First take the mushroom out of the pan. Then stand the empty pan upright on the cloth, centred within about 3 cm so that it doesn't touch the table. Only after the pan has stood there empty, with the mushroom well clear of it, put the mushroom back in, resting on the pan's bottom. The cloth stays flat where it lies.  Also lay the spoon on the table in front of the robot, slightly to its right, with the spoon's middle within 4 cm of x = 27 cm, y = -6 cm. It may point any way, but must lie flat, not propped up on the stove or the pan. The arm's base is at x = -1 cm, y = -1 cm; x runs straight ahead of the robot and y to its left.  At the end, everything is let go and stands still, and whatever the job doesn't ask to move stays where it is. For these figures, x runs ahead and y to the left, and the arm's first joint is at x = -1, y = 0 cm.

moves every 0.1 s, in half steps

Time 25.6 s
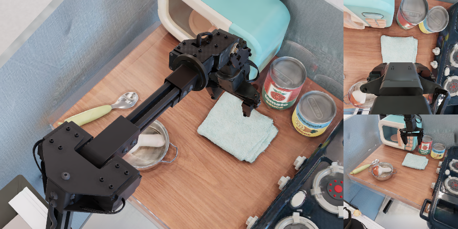C564 R523685343520598502421515559056

R480504495501514504480
R464506491503528505480
R450510491504530507489
R447502494506532507500
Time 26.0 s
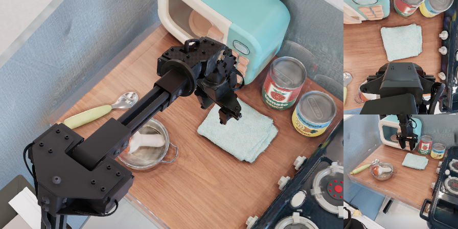C564 R515688340515599497434512574037

R447502494505534505500
R447504494505532505500
R445506494506532507500
R445504494506534507500
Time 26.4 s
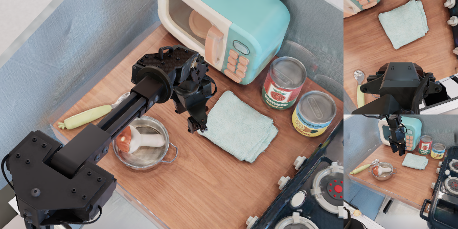C564 R504691338510599496456508589037

R447506494506532507500
R448510493506532509500
R470504498505518505500
R477506498505516503500
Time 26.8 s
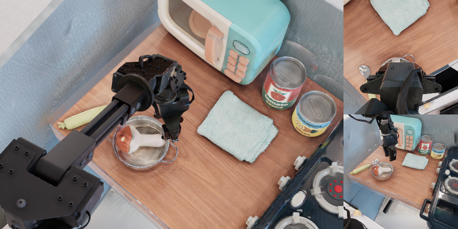C564 R495693336505600496473505596037

R472510497505524503500
R470510498503520503500
R482502501503510503500
R488504503503508503500
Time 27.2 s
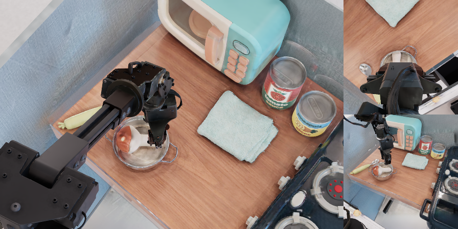C564 R491696335503600497484504599037

R490506503504512501500
R490508501502512501500
R490508501503510503500
R490506503505510503500
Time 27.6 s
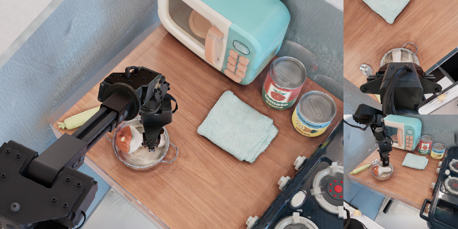C564 R488698335502600498492502600037

R490506501503510503500
R492506500501510502500
R497502503502506501500
hold
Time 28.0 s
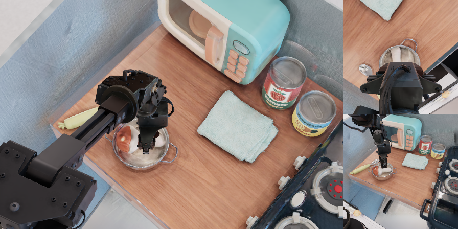C564 R487699335500600498496502600037

hold
hold
R501516504
R504530507
R501536502
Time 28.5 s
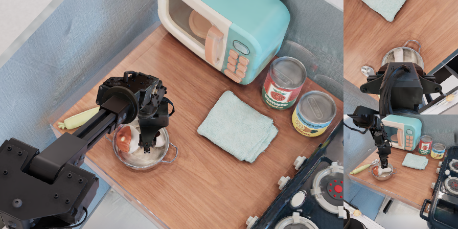C564 R487702336501600501497499600037

R499538498
R499530498
R500524500
R500520500
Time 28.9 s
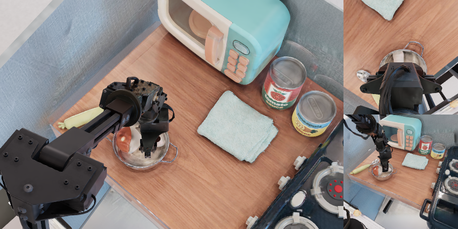C564 R487707336501600500497500600037

R499518498
R499518498
R499518498
R499518498
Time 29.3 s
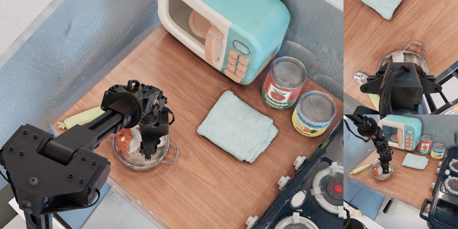C564 R487710336501600500497500600037

R499512498
R499506498
hold
hold
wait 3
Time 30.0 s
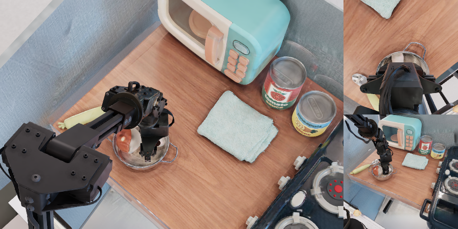C564 R487711336501600500497500600037

R502502499498500501463
R501500502500500500463
R501500502500500500477
R500500500500500500487
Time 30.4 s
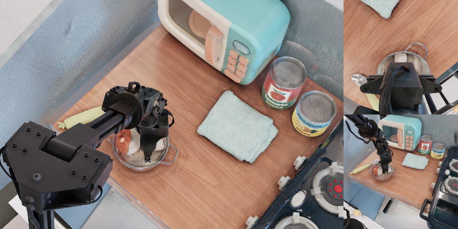C564 R487711336500600500497500600013

R500500500500500500487
R500500500500500500487
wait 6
R501474502
R501448504
R514422492
R531404484505500497490
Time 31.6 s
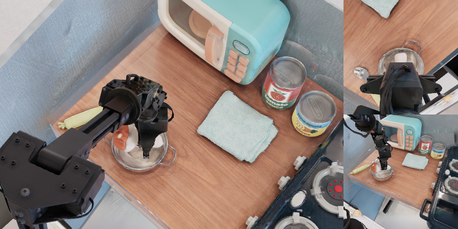C564 R487702334499600496495504600013

R543438466505502497490
R553478449505504497490
R554498440
R552506439
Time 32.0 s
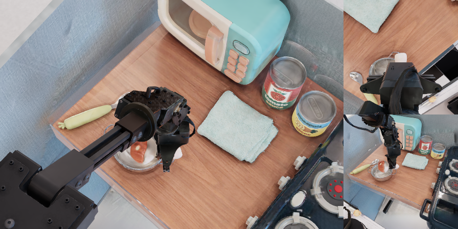C564 R496698325499600498494502600013

R552512439
R548514440
R531506461
R520520474
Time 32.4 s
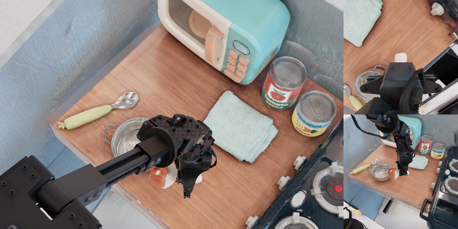C564 R503700317500600499496501600013

R516532481
R513532480
R511530480
R509524485
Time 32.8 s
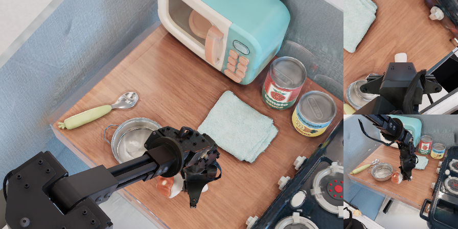C564 R505705314501600500496500600013

R506522490
R502518493
R500518494
R502516493
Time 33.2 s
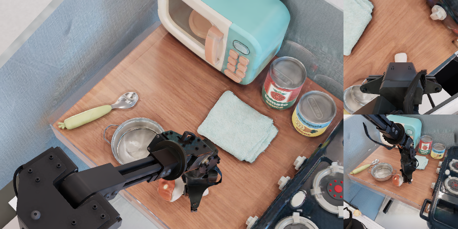C564 R506709314501600500496500600013

R503516495
R503516495
R501510496
R501504496
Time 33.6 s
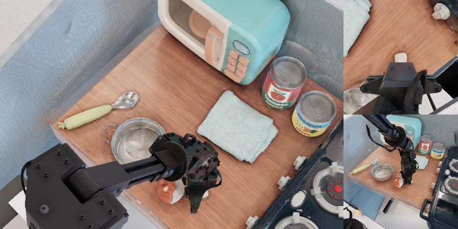C564 R506711314501600500496500600013

R501502496
R501502496
R501502496
R503502495
R501502496
hold
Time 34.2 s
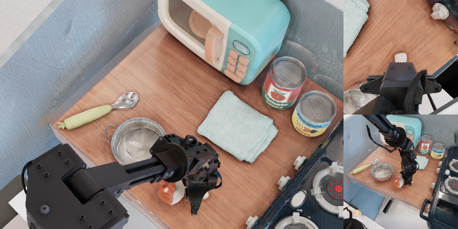C564 R506711313501600500496500600013

hold
hold
R502498499500500500525
R500498500500500500525
R500500500500500500518
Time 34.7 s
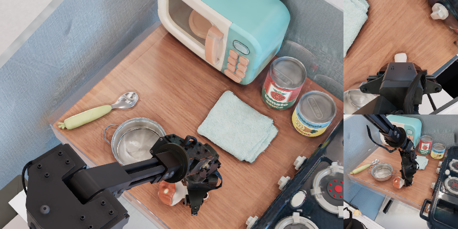C564 R506711313500600500496500600035

hold
hold
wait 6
R502478501500500500495
R503456503500500500495
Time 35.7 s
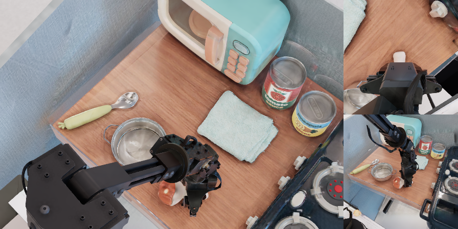C564 R505710312498600498496502600034

R490432511
R481410524505500495500
R461432531505500495500
R442462538505498495500
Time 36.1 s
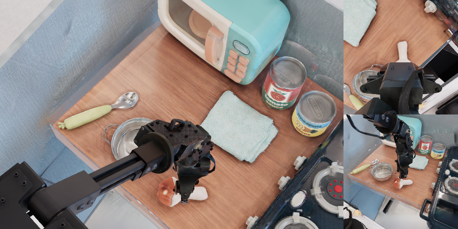C564 R501698316499600499500501600032

R442478532503496497500
R444492523
R450498524
R454502521
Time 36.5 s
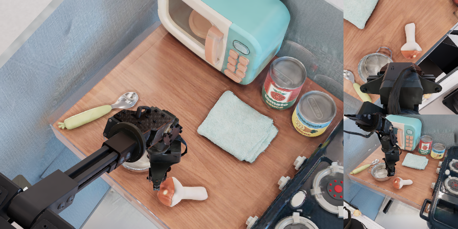C564 R490697319499600498499502600032

R461500519
R474498513
R484504510
R488508507
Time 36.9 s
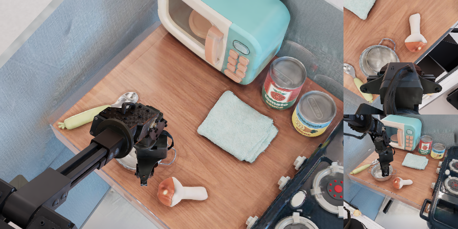C564 R486698321500600499498501600032

R487510506
R489512505
R489510507499500498500
R489514505
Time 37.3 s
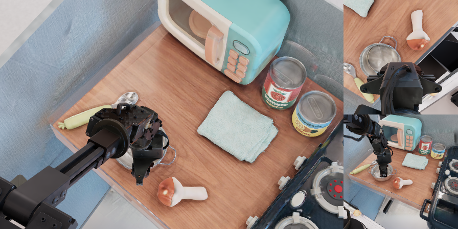C564 R485700322500600500500500600032

R491512505
R492506502
R494502502
hold
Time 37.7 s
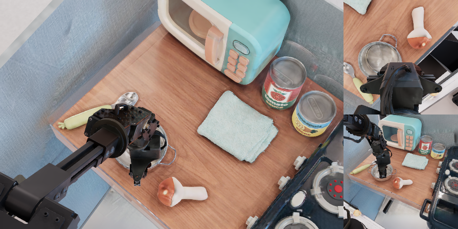C564 R484701322500600499500501600032

hold
hold
hold
hold
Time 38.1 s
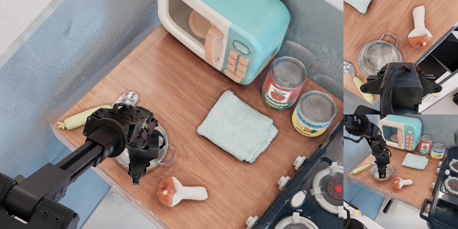C564 R483701323500600499499501600032

hold
hold
R502514501
R504524501
R501528498
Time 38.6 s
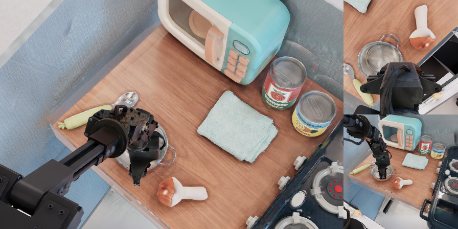C564 R484704323500600500499500600032

R501520498
R501516498
R501516496
R501516498
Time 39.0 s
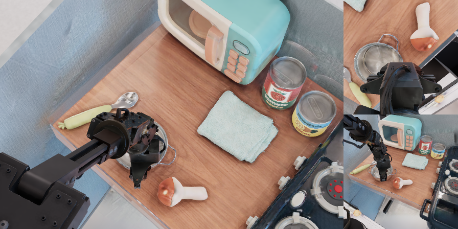C564 R484707323500600500499500600032

R501518498
R501516498
R501510498
R501504498
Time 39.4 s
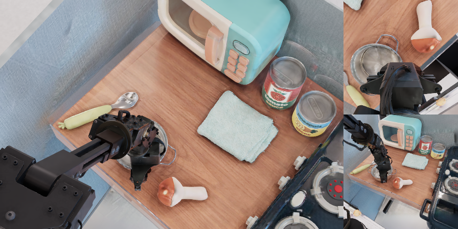C564 R484710323500600500499500600032

hold
hold
hold
R502500499500500500467
R502500499500500500467
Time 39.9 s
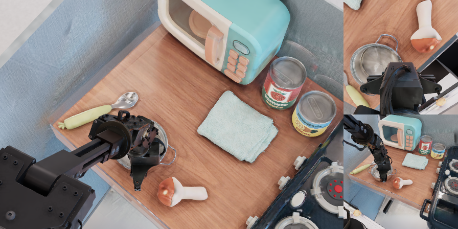C564 R484710323500600500499500600014

R502500499500500500482
R499502498500500500490
R499500498500500500490
R500500500500500500491
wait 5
R500476500
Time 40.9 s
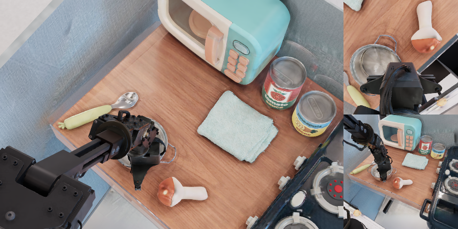C564 R484709323500600500500500600010

R501448502
R510418508
R524392520510500497491
R548416526514500496491
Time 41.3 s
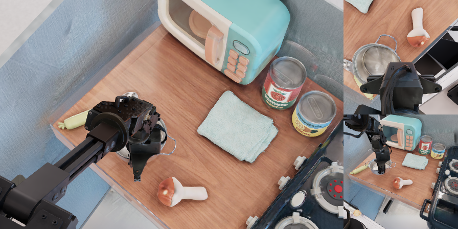C564 R485696323499600497497503600009

R568450523513502494491
R571468516508504498492
R573482516506504500492
R577492517506506500492
